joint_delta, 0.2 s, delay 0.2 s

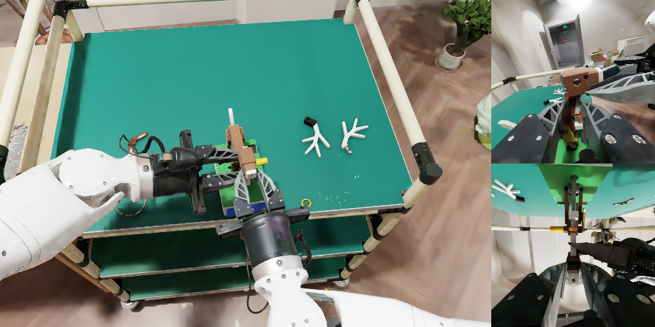R joints -48 -52 3 -110 -134 10 66, 497 -32 174, 99 15 -3, -15 99 0, 24. L joints 14 -56 20 -63 -72 -28 -40, 527 -18 149, 17 -95 -26, -97 -12 -19, 21. Camera 179 6 746, 51 -5 -86, -9 -100 1

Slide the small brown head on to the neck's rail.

R505494504514508501490476 L500500500500500500501479
